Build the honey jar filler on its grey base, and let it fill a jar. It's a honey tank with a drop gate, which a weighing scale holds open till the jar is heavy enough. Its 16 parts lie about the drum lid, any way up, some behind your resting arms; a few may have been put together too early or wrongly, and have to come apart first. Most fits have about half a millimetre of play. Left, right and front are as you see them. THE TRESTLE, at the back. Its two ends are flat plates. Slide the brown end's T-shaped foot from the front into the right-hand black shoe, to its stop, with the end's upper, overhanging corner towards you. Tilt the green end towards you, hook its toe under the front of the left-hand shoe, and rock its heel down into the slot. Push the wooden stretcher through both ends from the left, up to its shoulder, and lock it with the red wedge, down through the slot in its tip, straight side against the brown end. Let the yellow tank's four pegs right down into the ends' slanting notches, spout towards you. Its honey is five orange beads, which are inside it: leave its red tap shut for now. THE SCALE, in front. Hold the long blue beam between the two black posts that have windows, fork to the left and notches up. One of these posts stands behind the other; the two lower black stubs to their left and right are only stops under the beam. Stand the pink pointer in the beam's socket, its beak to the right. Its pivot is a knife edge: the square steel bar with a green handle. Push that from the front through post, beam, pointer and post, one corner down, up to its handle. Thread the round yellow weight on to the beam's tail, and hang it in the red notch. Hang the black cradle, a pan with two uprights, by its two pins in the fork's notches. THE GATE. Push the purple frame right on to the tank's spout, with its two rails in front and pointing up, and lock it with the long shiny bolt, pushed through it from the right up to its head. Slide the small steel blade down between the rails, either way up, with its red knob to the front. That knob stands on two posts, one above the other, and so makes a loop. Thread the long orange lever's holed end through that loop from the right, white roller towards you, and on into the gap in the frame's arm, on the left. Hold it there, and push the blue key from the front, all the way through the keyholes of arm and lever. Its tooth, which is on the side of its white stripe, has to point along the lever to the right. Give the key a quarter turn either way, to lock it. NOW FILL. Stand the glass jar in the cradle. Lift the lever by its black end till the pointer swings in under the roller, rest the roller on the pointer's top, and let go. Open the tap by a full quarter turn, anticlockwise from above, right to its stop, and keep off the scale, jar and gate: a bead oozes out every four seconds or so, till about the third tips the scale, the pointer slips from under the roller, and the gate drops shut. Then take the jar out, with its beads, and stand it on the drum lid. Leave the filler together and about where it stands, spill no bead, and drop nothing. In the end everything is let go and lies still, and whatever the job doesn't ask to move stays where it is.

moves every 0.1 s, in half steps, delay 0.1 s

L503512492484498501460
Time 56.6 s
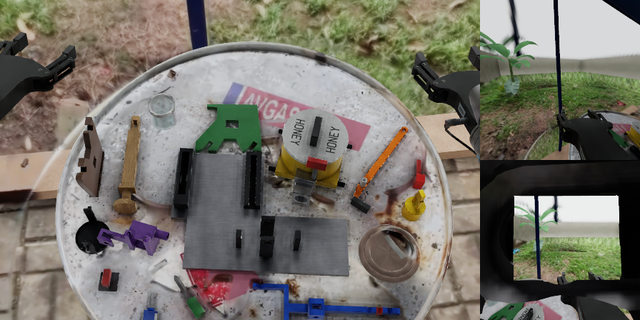C559 R564647380488525596599498513066e573667267 L432648386530526592595500468066e420661272

L507526484470494504460
L508534475457492511472
L510544469447490511491
L510542467443488514500
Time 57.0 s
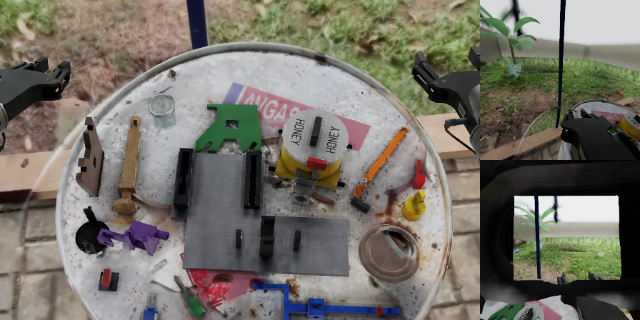C559 R564647380488525596599498513066e573667267 L434656381525550583596493475027e416655279

L510544465439486514500
L510542465439484516500
L512540465441484518500
L512542469447486515500
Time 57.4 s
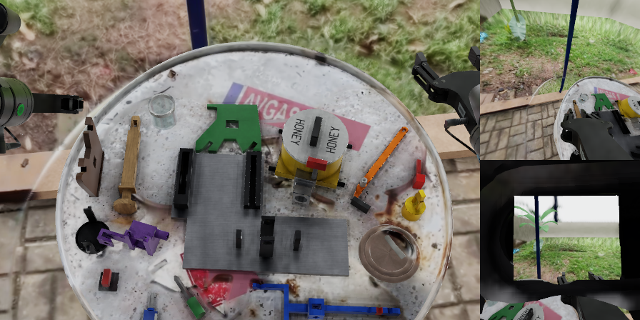C559 R564647380488525596599498513066e573667267 L436669372509587548599494492026e418637298

L510542475453486513500
L507544490470490508500
L508542503488496505500
L504528504e500498500
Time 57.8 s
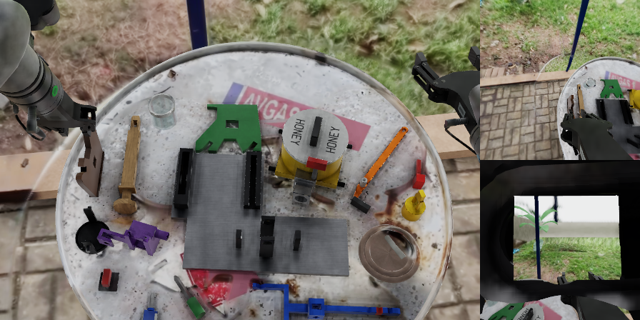C559 R564647380488525596599498513066e573667267 L437678369500596527600500500026e424629306

L504508502e494494500
hold
hold
hold
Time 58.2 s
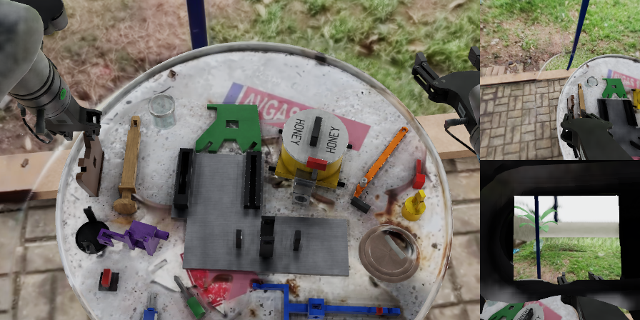C559 R564647380488525596599498513066e573667267 L438679369500596527600500500026e424629306

hold
L498512506
L499522510
L499536516
L499544522
L501550520
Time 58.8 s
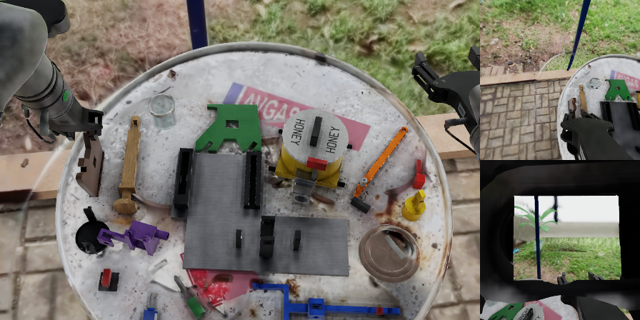C559 R564647380488525596599498513066e573667267 L438686373500596527600500500026e425630306

L501550516
L501542510
L500532506
L502518504
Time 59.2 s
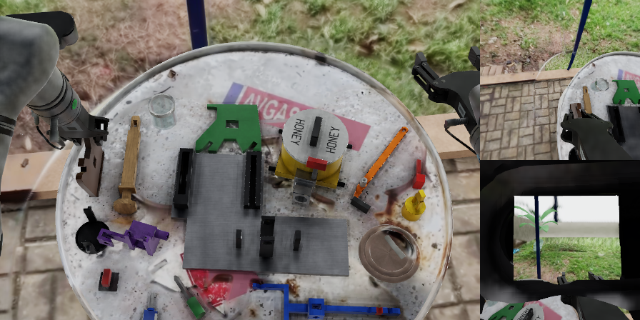C559 R564647380488525596599498513066e573667267 L438693376500596527600500500026e426632305

L502508500
hold
hold
L500500500498500500474
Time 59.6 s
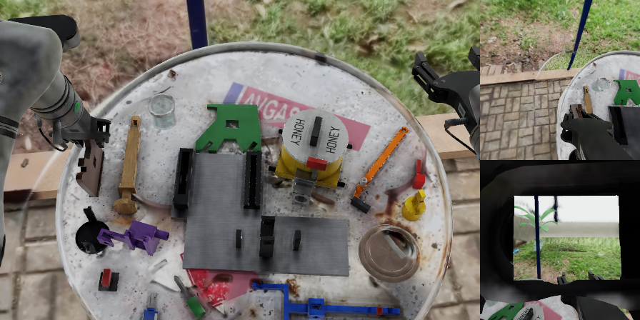C559 R564647380488525596599498513066e573667267 L438695376500596527600500500026e427633305

L500500500498500500474
L502498502500500500486
L500498502500500500492
L500500500500500500492
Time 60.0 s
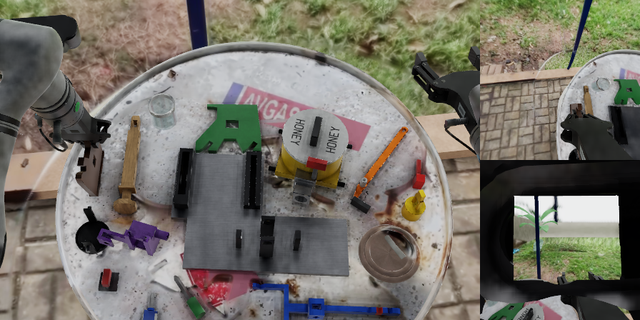C559 R564647380488525596599498513066e573667267 L438695376500597526600500500009e427632306

L500500500500500500492
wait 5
L506470498
L514442495
L545422485502502496492
L570422472
L598440458500504494492
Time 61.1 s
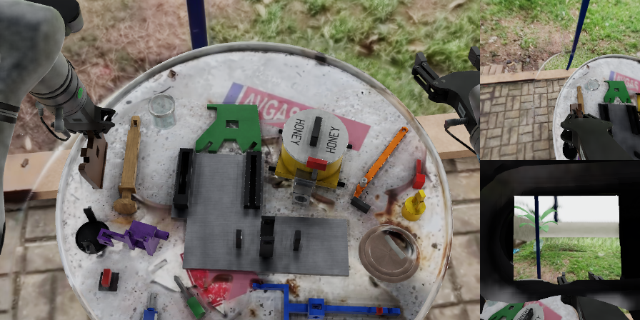C559 R564647380488525596599498513066e573667267 L445681372501597526600499501009e430629308

L615456451500506494492
L625478444498506496492
L629490444498506498492
L629500442498508502492
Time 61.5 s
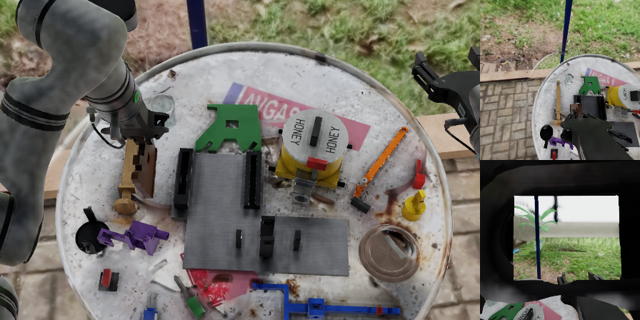C559 R564647380488525596599498513066e573667267 L466675363504597526600496500009e439628310

L629502442498506504492e570492506
L623506444500506504492e568488502
L617506449502508504492
L586536461500504504492
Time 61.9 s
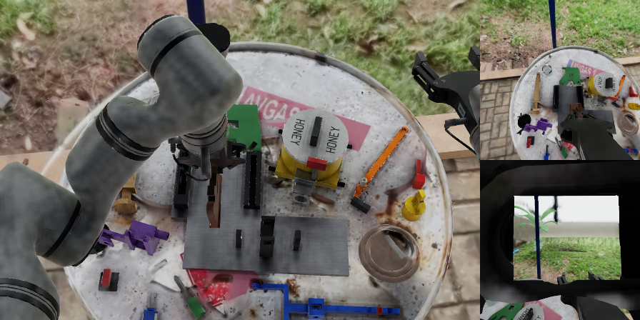C559 R564647380488525596599498513066e573667267 L491676352502597525600498498009e453629310

L556562472
L523574487e495530488
L510572493e479528491
L498540498
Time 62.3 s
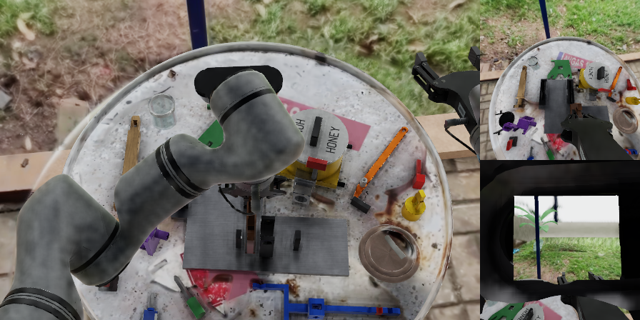C559 R564647380488525596599498513066e573667267 L501690348501597526600500496009e459633308

L500512498
hold
hold
L502504496502500500492
L502506494
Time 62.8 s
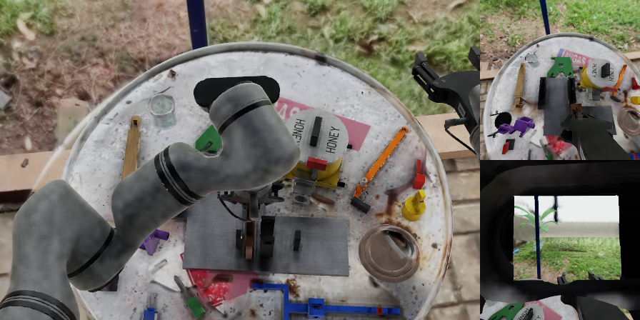C559 R564647380488525596599498513066e573667267 L501691347501597526600500496009e457635307

L502506494
hold
L500508500e492494504
L498514502e488494505
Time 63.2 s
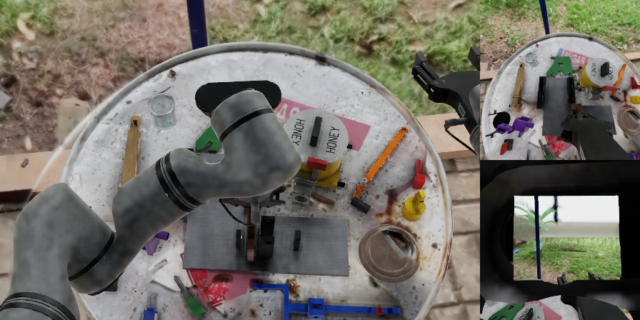C559 R564647380488525596599498513066e573667267 L502693347501596526600500496009e457635307

L499508508
L499504512
L499502514
L499502512
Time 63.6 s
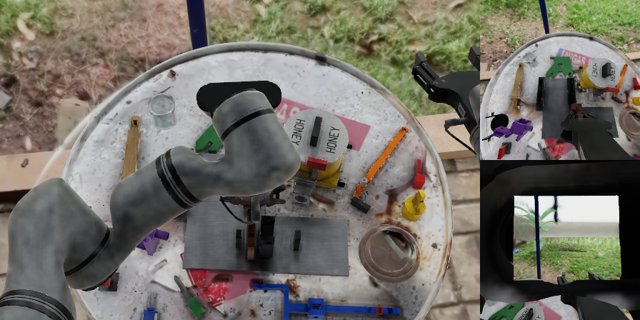C559 R564647380488525596599498513066e573667267 L502694349501596526600500496009e456634308

L501502512
L501502512e497484508
L499502508e494484506
L498502504
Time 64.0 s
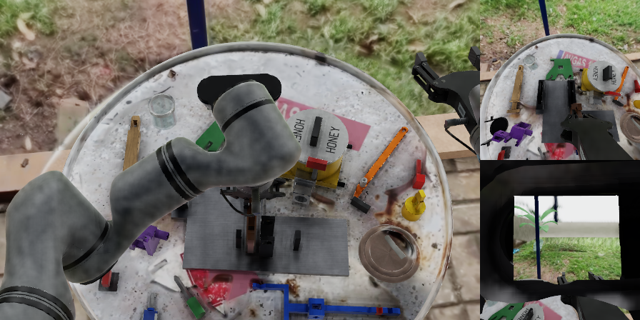C559 R564647380488525596599498513066e573667267 L502694351501596526600500496009e456632309

hold
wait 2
L500502500500500500514
L500502500500500500511
L498502498498500500508
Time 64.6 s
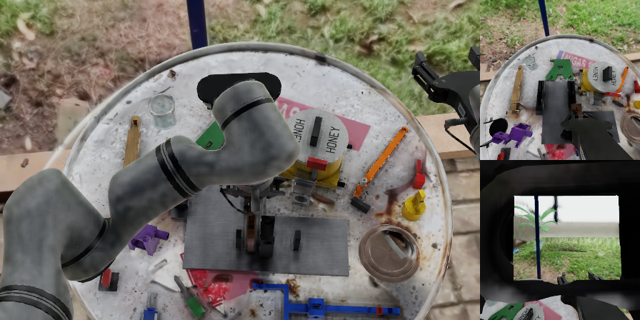C559 R564647380488525596599498513066e573667267 L502694351501596527600500496014e456632309

hold
hold
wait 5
L500480494
L499458490
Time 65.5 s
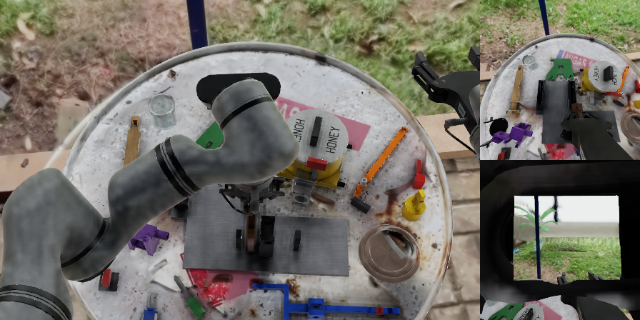C559 R564647380488525596599498513066e573667267 L501693350501597525600500496019e456631309

L501448490
L501450488
L502470494
L500490500
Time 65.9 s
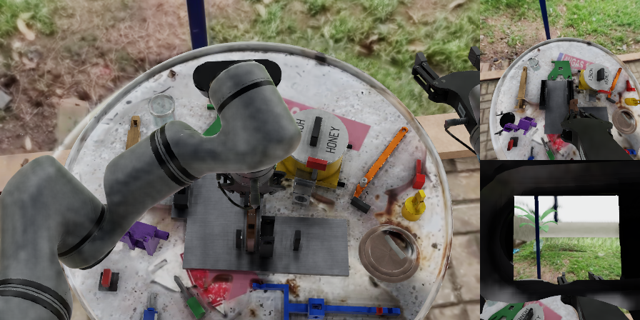C559 R564647380488525596599498513066e573667267 L501684349501597526600500496019e456627310

hold
hold
L498498492499506488481
L495498486499512476481
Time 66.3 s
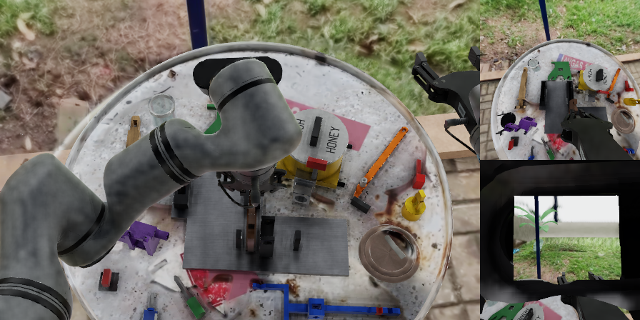C559 R564647380488525596599498513066e573667267 L502683348505596526600496493009e452629309

L480500475496516462491
L474500462495522454500
L459504448495522450500
L456506437497522446500
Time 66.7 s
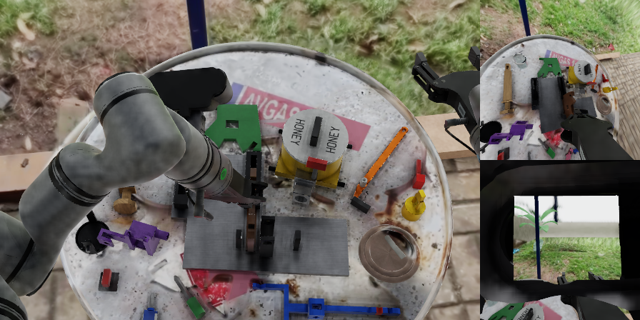C559 R564647380488525596599498513066e573667267 L498682340540590520591465476000e433642300

L456514437497520444500
L460522438494520442500
L477532453495516448500
L492540466495512454500
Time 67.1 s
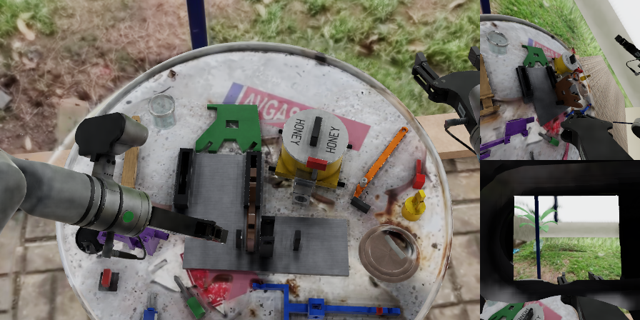C559 R564647380488525596599498513066e573667267 L491686328573567509565434461000e418656280

L517536481496508470500
L532532494495500486500
L526516498
L508508500
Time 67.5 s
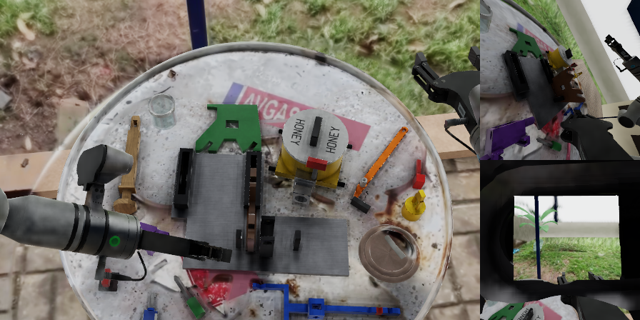C559 R564647380488525596599498513066e573667267 L495692326583556505553425460000e420661272

hold
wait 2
L508508501
L516512503
L526518504
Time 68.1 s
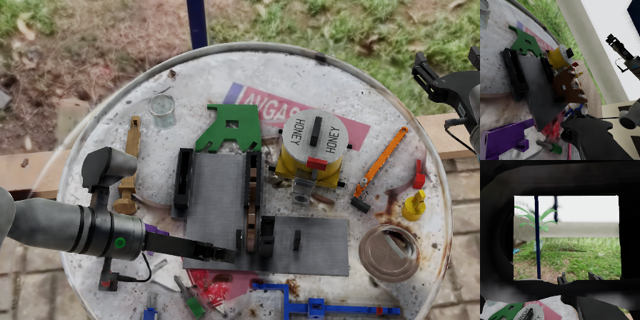C559 R564647380488525596599498513066e573667267 L496693326582556506554425461000e422662272

L532520506
L529516514
L521510521
L514504525
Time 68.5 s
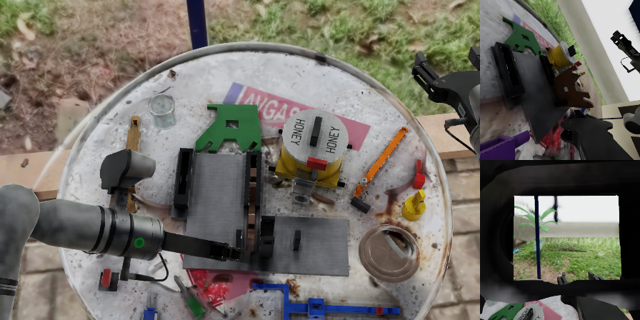C559 R564647380488525596599498513066e573667267 L501697329583556506554425461000e424662274

L507500524
L503498522e491486519
L501496520e489488515
L499498512
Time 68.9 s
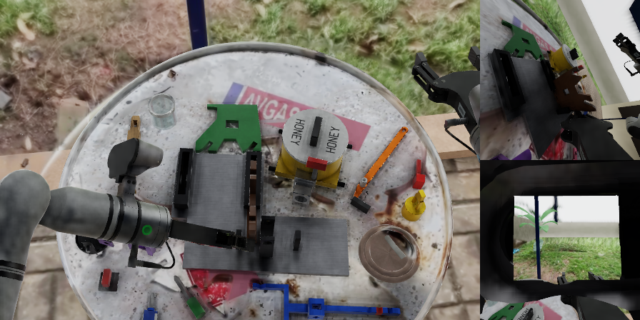C559 R564647380488525596599498513066e573667267 L502697333583556505554425461000e425661278

L501498510
L503498512
L503496516
L501496514
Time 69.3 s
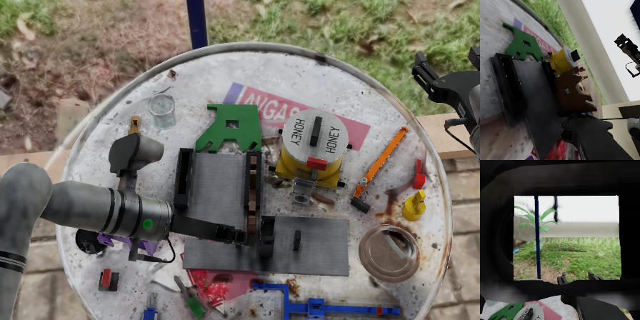C559 R564647380488525596599498513066e573667267 L502698335582556505554425461000e425660279

L500496508
L500496504
L500496502
hold
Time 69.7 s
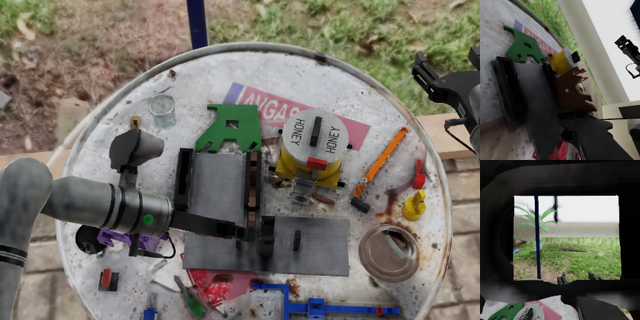C559 R564647380488525596599498513066e573667267 L502697336582556505554425461000e425659281

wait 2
L501498512
L501498520
L502498530
L502498534
L503498524
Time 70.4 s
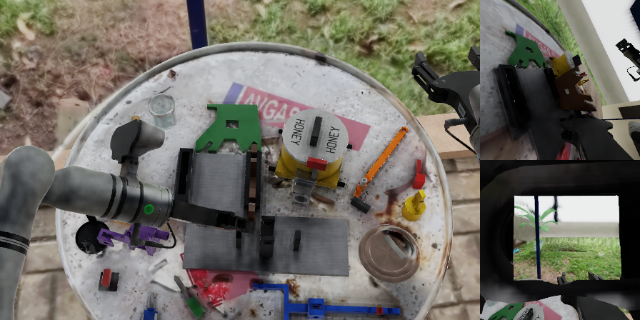C559 R564647380488525596599498513066e573667267 L502697341583556505553425461000e426657284

L503498518
L501500518
L501498520
L501498516
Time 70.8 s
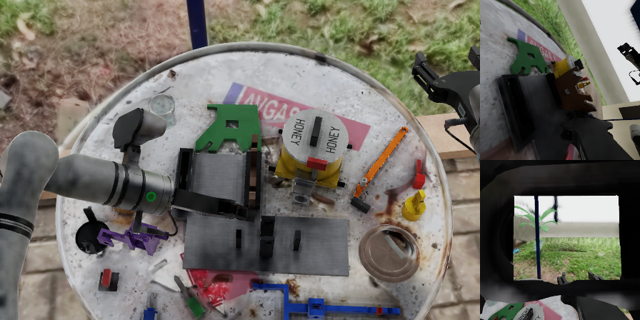C559 R564647380488525596599498513066e573667267 L503697345582556505553425461000e427655288

L501498510
L501498510
L501498514
L501498516
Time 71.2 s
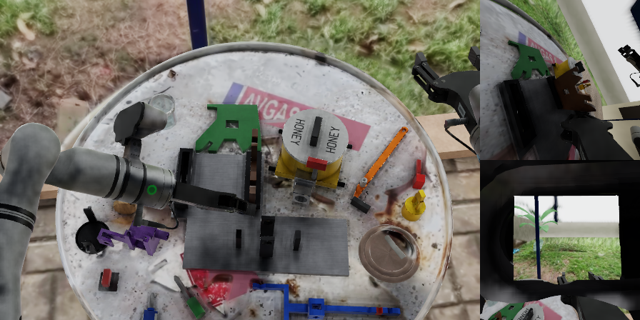C559 R564647380488525596599498513066e573667267 L503697348582556505553425461000e427653290

L501498510
L500500504
hold
hold
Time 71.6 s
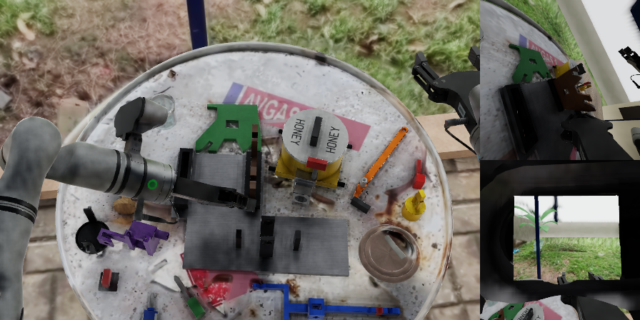C559 R564647380488525596599498513066e573667267 L503697349582556505553425461000e427652292

hold
L486490495
L469480488502500502500
L450478507511498513500
L440480528520494525500
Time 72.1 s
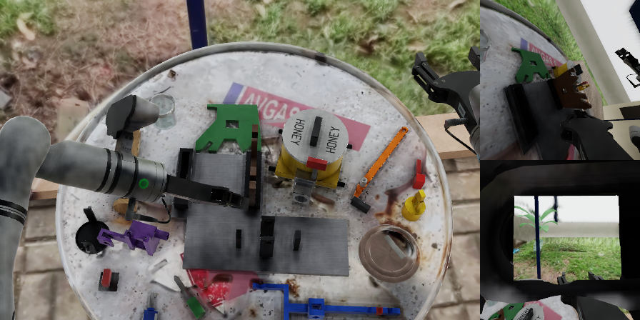C559 R564647380488525596599498513066e573667267 L498693349581559508556428458000e424651291

L439486552529494540500
L442496566533492552500
L449492575538494558500
L451492577536496558500
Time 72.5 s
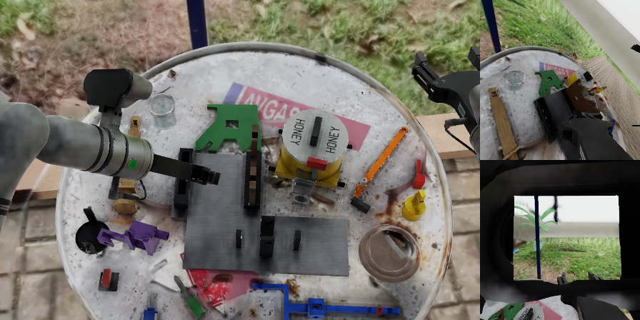C559 R564647380488525596599498513066e573667267 L487691359560576524575457451000e421647293

L456498573529498552500
L464502566525498549500
L483516549514500531500
L500528536507502514500
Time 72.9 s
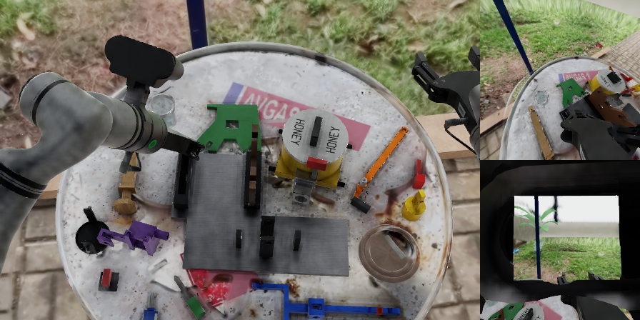C559 R564647380488525596599498513066e573667267 L479692374530586541585496447000e424641300

L503524516502500506500
L504508502
hold
hold
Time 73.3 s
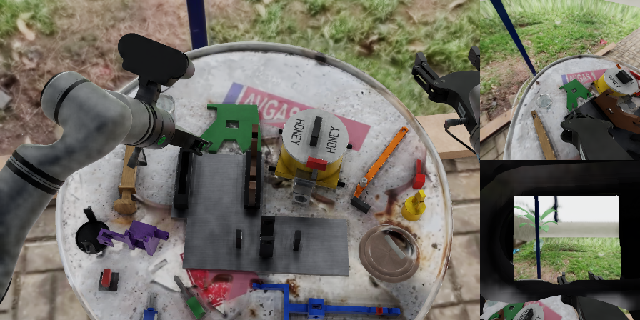C559 R564647380488525596599498513066e573667267 L479695377526586543585500447000e427640301

hold
L504510506500500500540
L511518513500500500540
L517528523500500500540
L522532529500500500526
L522538527498502500513
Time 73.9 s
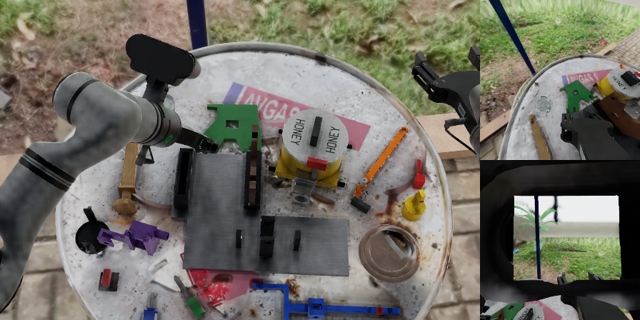C559 R564647380488525596599498513066e573667267 L481699381526586543585500448045e430641302

L522540525500502500505
L517534517
L513526511
L506514506
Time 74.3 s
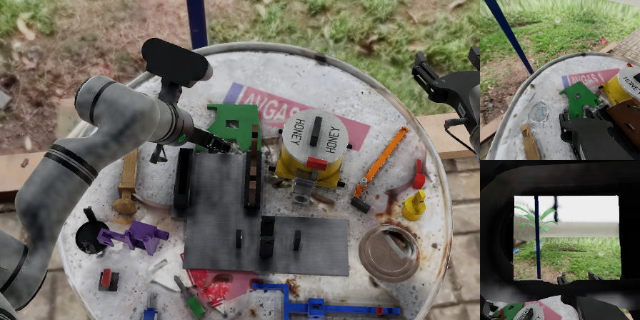C559 R564647380488525596599498513066e573667267 L484707386526586543585500447054e435641304

L504504500
hold
hold
L498502500500500500460
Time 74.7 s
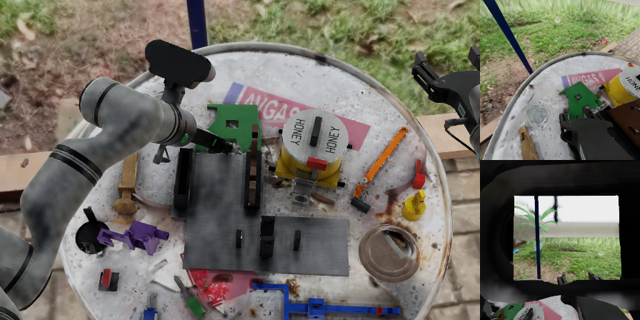C559 R564647380488525596599498513066e573667267 L485708386527586543585500447054e436641304

L498502500500500500460
L500500500500500500460
L500500500498500500463
L500502500498500500463
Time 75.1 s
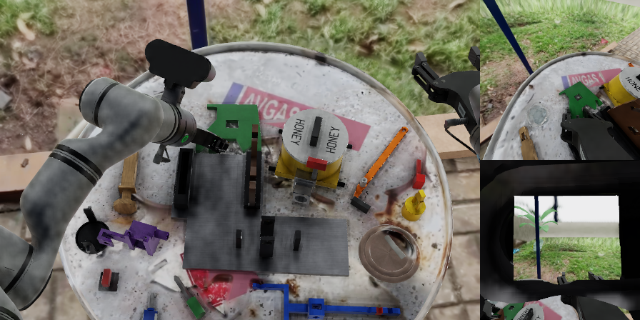C559 R564647380488525596599498513066e573667267 L485708386527586543585500447038e436641304

L500500498500500500463
hold
hold
hold
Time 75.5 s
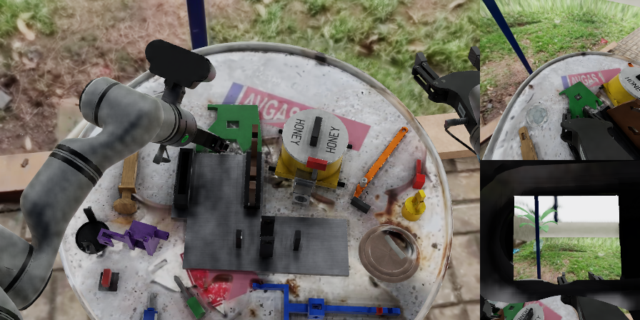C559 R564647380488525596599498513066e573667267 L485708386527586543585500447038e436640304

hold
L498470500498496496490
L498440498498494492490
L500410496494480474490
L497402488489468459490
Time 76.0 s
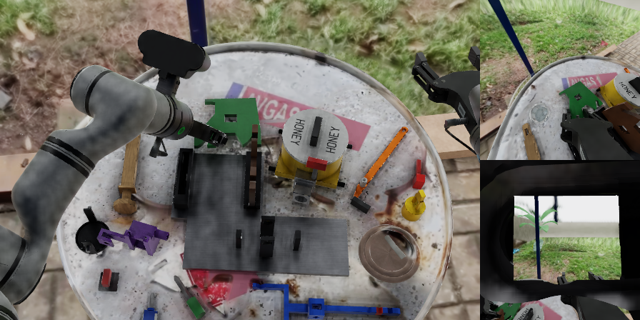C559 R564647380488525596599498513066e573667267 L486697384532585542588490454038e433640303

L480420473481458445490
L475438457472452436490
L466466442462452432490
L468480434460454430490
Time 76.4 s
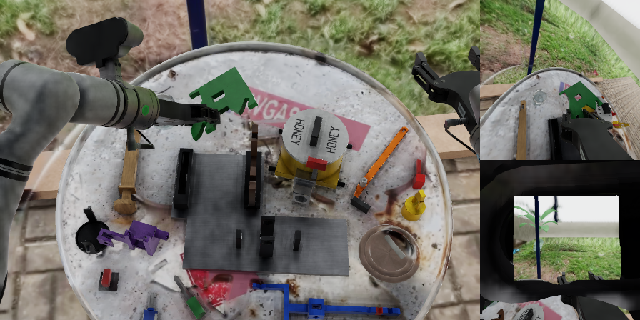C559 R564647380488525596599498513066e573667267 L482682377554573541582444491038e424644296

L467494428452456431490
L471496426447460429490
L474488435444466431490
L478482443442470431490
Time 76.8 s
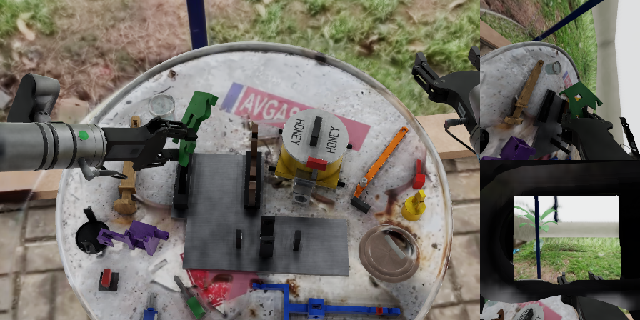C559 R564647380488525596599498513066e573667267 L476681364573557537547418533038e418653285

L488488461446476441490
L490504473451482451490
L497522488472490470490
L500540496489496487490
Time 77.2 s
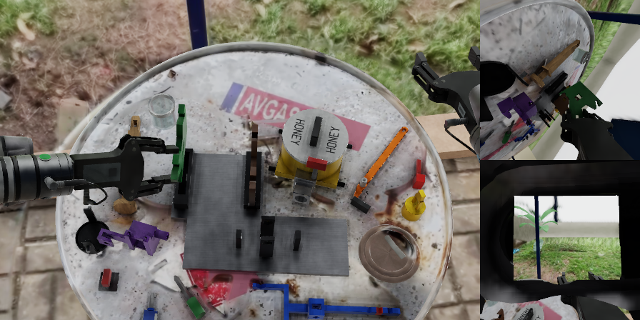C559 R564647380488525596599498513066e573667267 L473681356587537532506428569038e418656280

L502524500496498494490
L502504502
L500496502
L500496502
